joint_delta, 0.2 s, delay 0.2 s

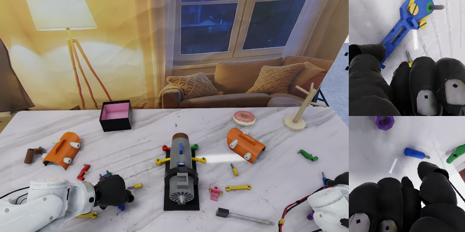R joints -51 -24 2 -83 69 24 -69, 427 -551 46, 61 -2 -79, 13 99 7, 23, tips -54 -114 190, -44 -146 199, -50 -116 104, -25 -109 113, -14 -106 108. L joints 73 -28 -35 -109 92 -22 -7, 379 189 52, 21 16 -97, 60 -80 0, 33, tips -24 117 209, -10 148 210, -23 116 122, -2 109 119, 11 106 111. Camera 88 -19 703, 71 2 -70, 1 -100 -2

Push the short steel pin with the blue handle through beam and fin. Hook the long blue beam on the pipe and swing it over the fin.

R496476497528498493500503t500500500i500501500 L493485500542490482537503t500500500i500500500
